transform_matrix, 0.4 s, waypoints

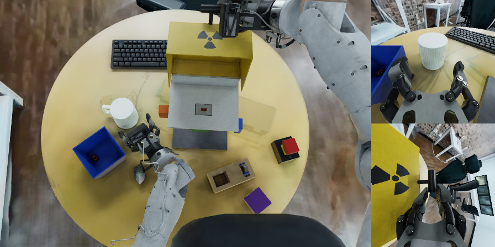R 690 -59 441, 50 74 -45, 71 -6 70, 20. L 519 217 69, 78 61 -14, 61 -79 0, 103. Camera 182 41 1030, 33 -1 -94, -2 -100 0
right matrix: -0.490 0.714 0.501 0.690 0.671 -0.058 0.739 -0.059 0.557 0.698 -0.450 0.441; gripper: 0.020
left matrix: 0.109 0.614 0.782 0.519 0.083 -0.790 0.608 0.217 0.991 -0.001 -0.137 0.069; gripper: 0.103

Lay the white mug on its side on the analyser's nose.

right matrix: -0.491 0.714 0.498 0.690 0.670 -0.056 0.741 -0.059 0.557 0.698 -0.451 0.441; gripper: 0.000
left matrix: 0.113 0.614 0.781 0.525 0.081 -0.789 0.609 0.221 0.990 -0.005 -0.139 0.068
